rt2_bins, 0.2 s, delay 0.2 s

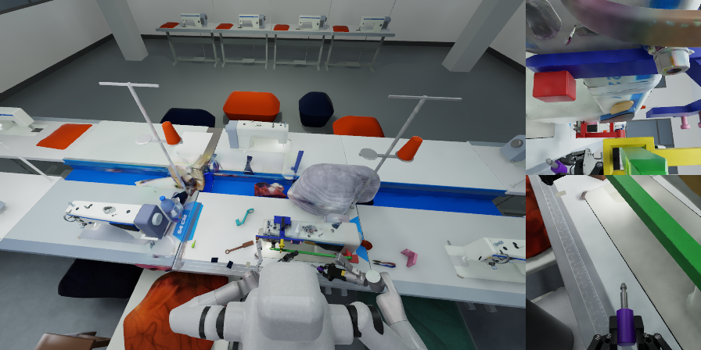R 240 -237 73, 35 75 -57, 86 -50 -13, 17. L 291 -90 182, 51 -86 -2, 0 -2 100, 10. Camera -42 72 1210, 64 0 -77, -1 -100 -1

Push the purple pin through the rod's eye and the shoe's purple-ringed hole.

0 123 121 139 165 151 96 244 128 128 128 128 128 128 255
